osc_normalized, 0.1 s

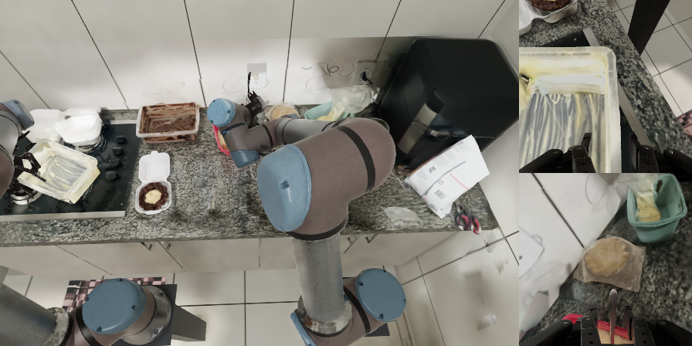R 608 -43 119, 53 -34 -78, -79 -52 -31, 33. L 375 680 117, -11 -24 -97, -91 42 0, 46. Camera -102 -18 932, 52 -2 -85, -4 -100 0

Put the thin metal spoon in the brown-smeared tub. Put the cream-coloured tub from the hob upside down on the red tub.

[0.004, -0.003, -0.005, 0.000, 0.000, 0.000, 1.00, -0.003, 0.002, 0.003, 0.006, -0.001, -0.002, 0.88]
